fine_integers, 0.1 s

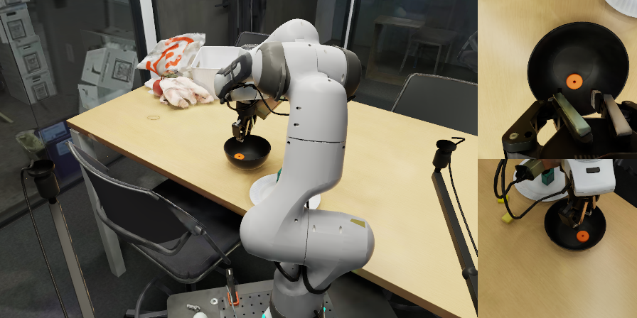R 665 26 98, 9 7 -99, -77 63 -3, 48. Camera -515 197 842, 81 -11 -57, -13 -99 -1
66468,2554,9786,-12980,27373,362,4829

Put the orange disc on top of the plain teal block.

66714,2719,9187,-13072,27527,573,4870
